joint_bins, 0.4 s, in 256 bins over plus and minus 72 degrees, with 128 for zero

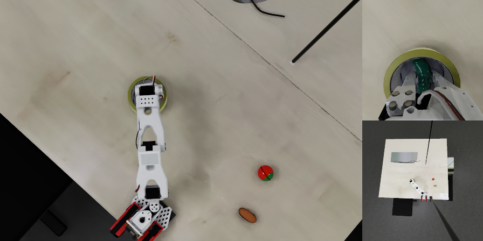R joints -47 46 -36 71 97, 191 214 17, 9 11 -99, 78 -63 0, 22. Camera 36 -53 1476, 11 11 -99, 69 -72 0

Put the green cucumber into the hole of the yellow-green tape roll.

128 125 127 131 128 80
